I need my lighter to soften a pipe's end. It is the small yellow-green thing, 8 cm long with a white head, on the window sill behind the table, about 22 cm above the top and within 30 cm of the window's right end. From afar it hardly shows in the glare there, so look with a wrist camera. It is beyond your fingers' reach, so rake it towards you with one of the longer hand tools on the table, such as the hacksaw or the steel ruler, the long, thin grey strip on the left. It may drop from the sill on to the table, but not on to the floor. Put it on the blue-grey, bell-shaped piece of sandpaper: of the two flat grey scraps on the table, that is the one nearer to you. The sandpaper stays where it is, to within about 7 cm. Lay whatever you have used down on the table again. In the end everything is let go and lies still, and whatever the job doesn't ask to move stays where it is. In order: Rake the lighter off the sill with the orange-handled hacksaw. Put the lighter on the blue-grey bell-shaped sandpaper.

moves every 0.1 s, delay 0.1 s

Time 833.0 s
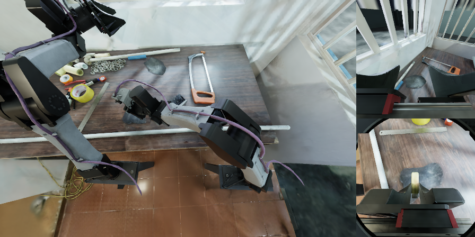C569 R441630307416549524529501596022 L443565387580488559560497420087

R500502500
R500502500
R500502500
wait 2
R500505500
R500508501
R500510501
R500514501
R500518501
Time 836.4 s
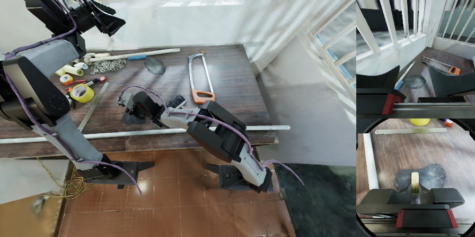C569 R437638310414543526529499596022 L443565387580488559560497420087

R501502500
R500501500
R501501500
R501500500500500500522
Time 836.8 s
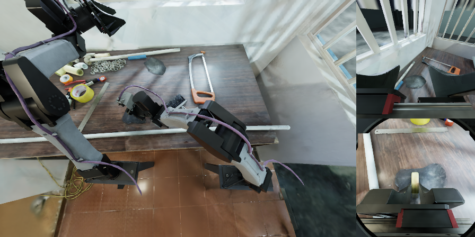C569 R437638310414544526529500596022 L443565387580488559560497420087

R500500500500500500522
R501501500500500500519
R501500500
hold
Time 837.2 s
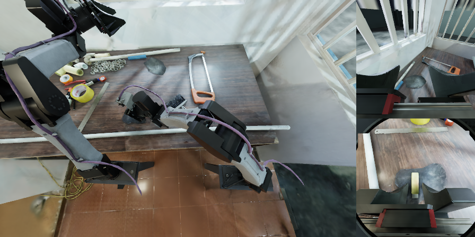C569 R437638310414544526529500596043 L443565387580488559560497420087

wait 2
R502494500
R502487499
R509470497
R515455496
R523446494
R527447494
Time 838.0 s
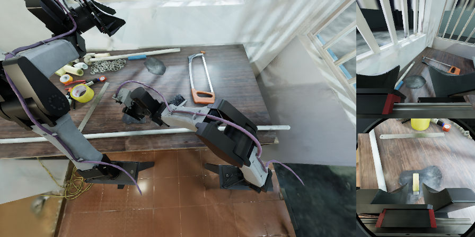C569 R440624308414543526529499596043 L443565387580488559560497420087

R525464493
R523481496
R517501499498500497500
R513513500498499496500
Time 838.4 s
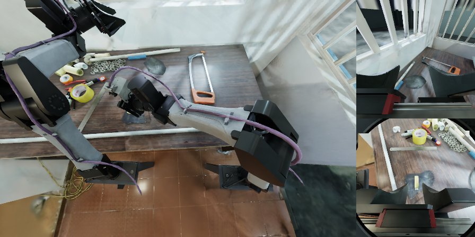C569 R445609306413540527529498596043 L443565387580488559560497420087

R510517500498499497500
R509516500498499497500
R508514501498499497500
R507511502
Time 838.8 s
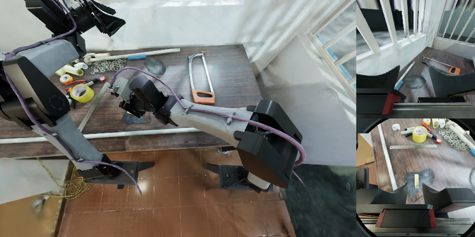C569 R446610305413541527529499596043 L443565387580488559560497420087

R506510502
R504509500
R502506499
R500504499
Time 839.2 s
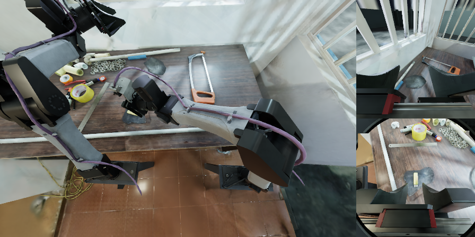C569 R447612306413543526528500596043 L443565387580488559560497420087

R500503499
R500503500
R500503500
R500503500
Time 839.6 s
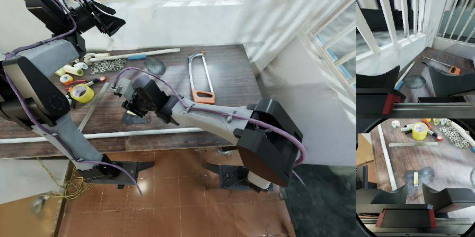C569 R447612306413543526528500596043 L443565387580488559560497420087

R500502500
R500502500
R500503500
R500502500
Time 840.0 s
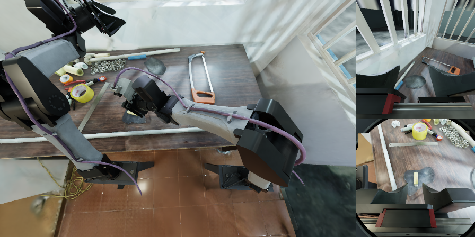C569 R447612306413543526528500596043 L443565387580488559560497420087

R500502500
R500502500
R500502500
hold
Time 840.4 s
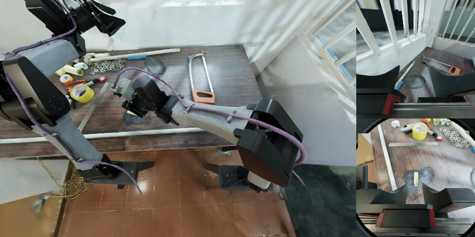C569 R447612306413543526528500596043 L443565387580488559560497420087

hold
R500502500
hold
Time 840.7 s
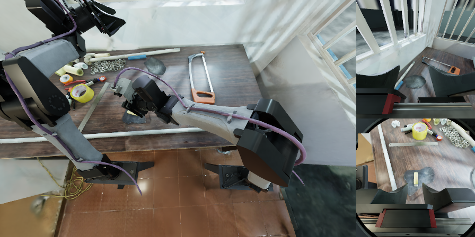C569 R447612306413543526528500596043 L443565387580488559560497420087

done
